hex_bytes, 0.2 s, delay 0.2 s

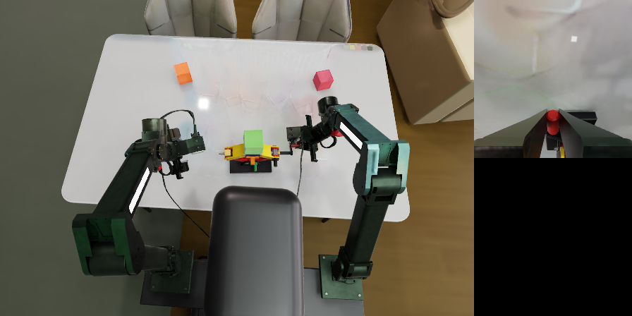R 217 880 365, -42 91 -2, 1 -1 -100, 12. L -189 797 312, 20 91 37, -24 -32 92, 63. Camera 949, -1 94 34, 100 1 0

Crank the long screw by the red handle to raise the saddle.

808808814800800800FFF800800800800800800595
